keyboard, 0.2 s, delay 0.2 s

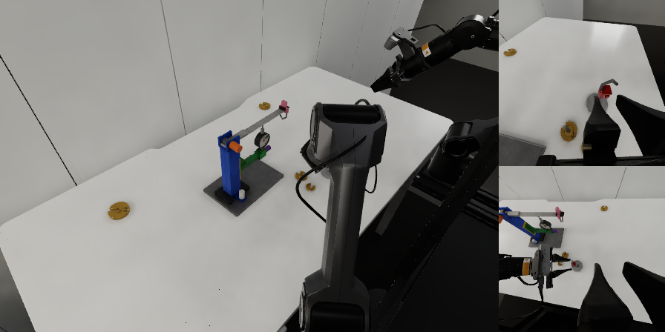R 347 405 738, -56 76 34, 60 9 79, 36. L 245 595 660, 39 61 69, 87 0 -49, 33. Camera 686, 0 69 72, 100 0 0

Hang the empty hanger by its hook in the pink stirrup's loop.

L> d2 f3 w4 x1
